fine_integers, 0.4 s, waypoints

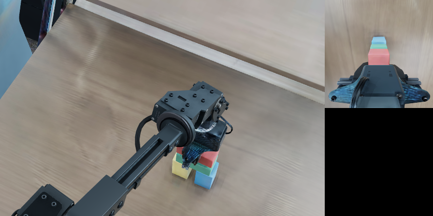R 314 -47 121, 0 0 -100, -100 0 0, 29. Camera 10 -139 851, 41 21 -89, 45 -90 0
31416,-4740,12067,-22197,22228,-11,2928

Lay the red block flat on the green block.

31414,-4780,11626,-22293,22258,30,0
